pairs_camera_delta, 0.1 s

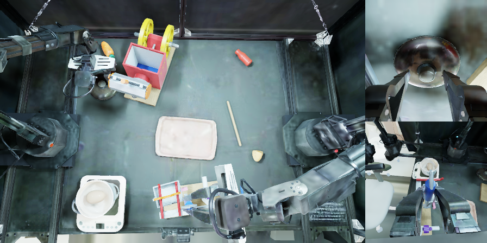R 12 180 496, -89 20 40, -14 -97 19, 15. L -306 -151 859, -3 52 85, 100 0 4, 49. Camera 850, 4 -22 -97

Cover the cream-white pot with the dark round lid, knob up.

R: position x=+0 y=+0 z=+0 rotation rx=+0.0 ry=+0.0 rz=-0.1 grip=-15 | L: position x=-2 y=+8 z=+4 rotation rx=-1.5 ry=-0.4 rz=+0.6 grip=+1
